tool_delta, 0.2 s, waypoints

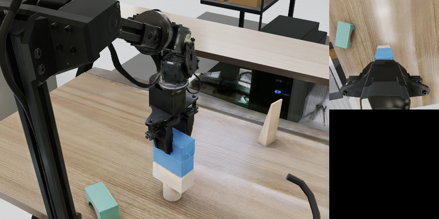R 12 393 557, 0 100 1, 69 -1 72, 27. Camera 502, 0 52 85, 100 0 0

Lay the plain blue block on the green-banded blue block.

R500500500500500500524
